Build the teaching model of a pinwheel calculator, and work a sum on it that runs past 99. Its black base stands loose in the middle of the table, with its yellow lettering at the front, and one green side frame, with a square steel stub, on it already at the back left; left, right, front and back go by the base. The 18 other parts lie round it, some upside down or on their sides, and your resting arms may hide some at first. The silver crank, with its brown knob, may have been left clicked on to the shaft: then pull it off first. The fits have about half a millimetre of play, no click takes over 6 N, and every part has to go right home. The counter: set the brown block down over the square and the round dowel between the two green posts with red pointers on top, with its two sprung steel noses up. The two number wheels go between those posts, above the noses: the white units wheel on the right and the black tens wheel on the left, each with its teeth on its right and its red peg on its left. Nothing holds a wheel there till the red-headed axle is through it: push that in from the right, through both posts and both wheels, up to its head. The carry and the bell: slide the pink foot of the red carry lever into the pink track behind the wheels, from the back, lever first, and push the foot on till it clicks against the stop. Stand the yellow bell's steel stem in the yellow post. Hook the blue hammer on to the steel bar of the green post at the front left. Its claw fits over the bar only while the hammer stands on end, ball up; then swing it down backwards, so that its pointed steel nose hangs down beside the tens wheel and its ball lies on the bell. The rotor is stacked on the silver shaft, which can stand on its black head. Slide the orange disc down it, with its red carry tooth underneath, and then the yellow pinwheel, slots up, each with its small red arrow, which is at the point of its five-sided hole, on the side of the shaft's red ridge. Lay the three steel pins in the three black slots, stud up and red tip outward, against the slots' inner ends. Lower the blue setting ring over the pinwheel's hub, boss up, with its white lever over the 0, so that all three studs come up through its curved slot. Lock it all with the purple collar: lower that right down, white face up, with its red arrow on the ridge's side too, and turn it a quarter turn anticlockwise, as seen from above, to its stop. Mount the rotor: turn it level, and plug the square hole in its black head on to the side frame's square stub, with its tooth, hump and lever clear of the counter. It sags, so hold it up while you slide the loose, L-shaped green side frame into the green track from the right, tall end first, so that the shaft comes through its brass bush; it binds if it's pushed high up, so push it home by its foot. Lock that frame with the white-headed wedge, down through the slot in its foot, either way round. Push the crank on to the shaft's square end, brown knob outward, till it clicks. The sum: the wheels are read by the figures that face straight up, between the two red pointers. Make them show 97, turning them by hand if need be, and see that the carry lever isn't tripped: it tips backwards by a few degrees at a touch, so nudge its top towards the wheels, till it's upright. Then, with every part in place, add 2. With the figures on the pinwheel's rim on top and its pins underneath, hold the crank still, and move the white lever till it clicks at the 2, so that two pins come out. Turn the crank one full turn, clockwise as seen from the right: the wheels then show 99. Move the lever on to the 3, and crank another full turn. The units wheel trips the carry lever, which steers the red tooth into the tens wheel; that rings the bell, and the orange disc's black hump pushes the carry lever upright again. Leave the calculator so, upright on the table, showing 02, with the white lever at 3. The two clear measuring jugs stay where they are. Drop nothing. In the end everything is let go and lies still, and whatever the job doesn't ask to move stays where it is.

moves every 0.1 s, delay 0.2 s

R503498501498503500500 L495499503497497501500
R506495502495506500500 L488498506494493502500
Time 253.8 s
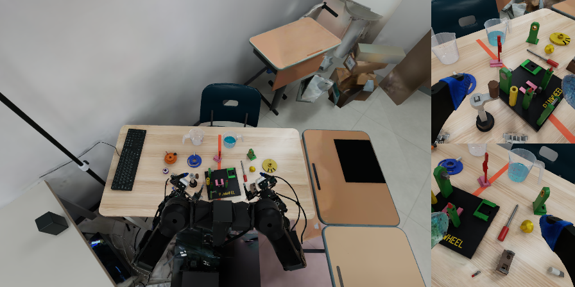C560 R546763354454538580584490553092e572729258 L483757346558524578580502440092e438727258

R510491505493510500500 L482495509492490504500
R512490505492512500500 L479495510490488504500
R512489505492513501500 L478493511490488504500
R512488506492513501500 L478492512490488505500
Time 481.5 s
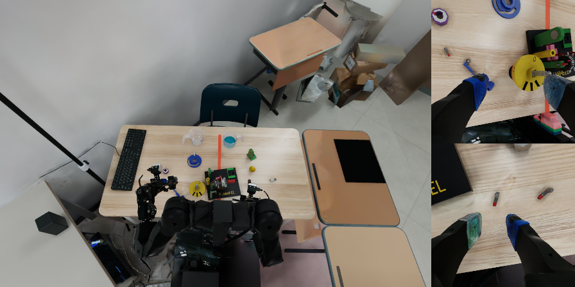C560 R547802338508587548598503479024e555740262 L453762351535574557592460496056e437735268

hold
hold
hold
hold
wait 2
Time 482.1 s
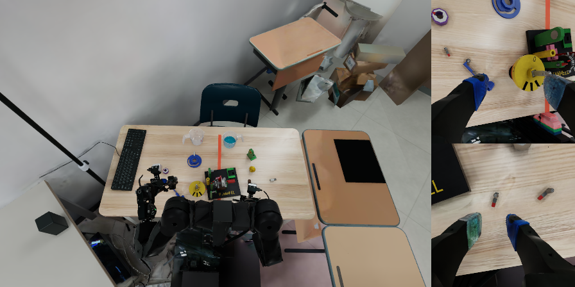C560 R547803338508587548598502479024e554740262 L453762351535574557592460496056e437735268

hold
R500503501
R500505502
R501506503
R501507503500501500500
R501507503
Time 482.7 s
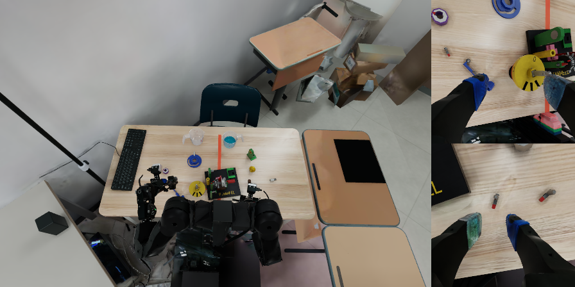C560 R547805339508587548598502479024e554741263 L453762351535574557592460496056e437735268

R500506502499502500500
R500506503
R501507503
R502507503
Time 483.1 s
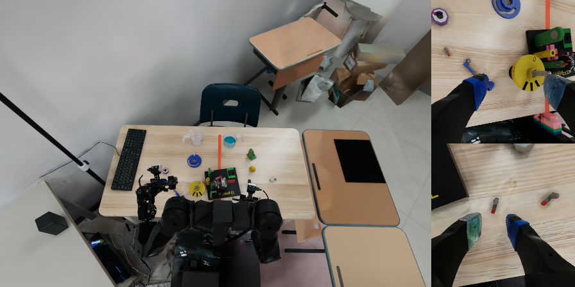C560 R547807340509587548598502478024e553742265 L453762351535574557592460496056e437735268

R501507503
R500506504
R500506502
R500506502
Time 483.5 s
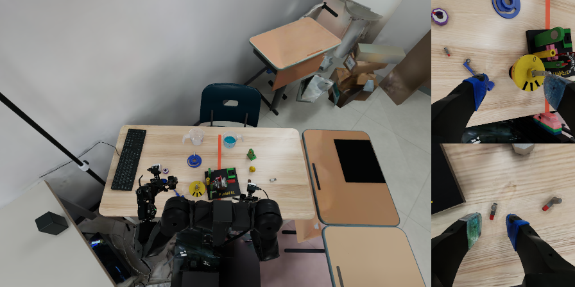C560 R548809342510587548597502477024e553743266 L453762351535574557592460496056e437735268

R500506502
R501506503
R501506503e505502505
R500504501e505501504
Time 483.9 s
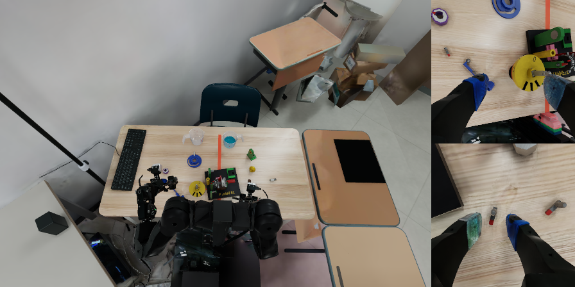C560 R548812343510587548597502477024e552744268 L453762351535574557592460496056e437735268

hold
hold
hold
hold
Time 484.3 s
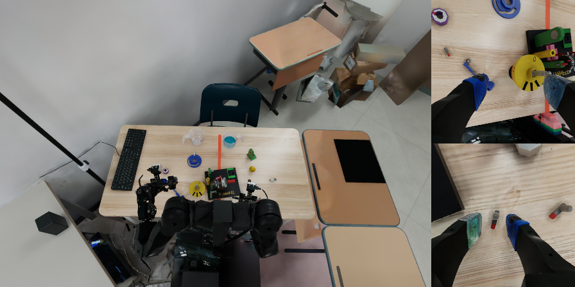C560 R548813344509587548597503477024e553744269 L453762351535574557592460496056e437735268

hold
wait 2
R500500500500500500476
R500500500500500500476
R500500500500500500490
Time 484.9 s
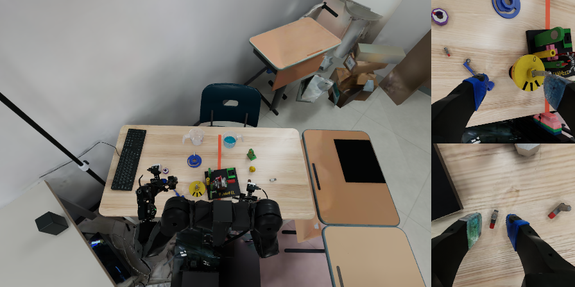C560 R548813343509587548597502477017e553744269 L453762351535574557592460496056e437735268

R500500500500500500495
R500500500500500500495
R500500500500500500495
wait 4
R502486502
R503472504
R508456515
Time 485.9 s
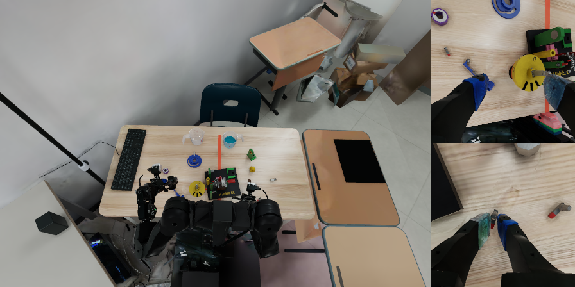C560 R548813343509588547597502477006e554744270 L453762351535574557592460496056e437735268

R513449522
R516444529503499500495
R513444529503498500495e508505520
R492456519503491500495e502504516
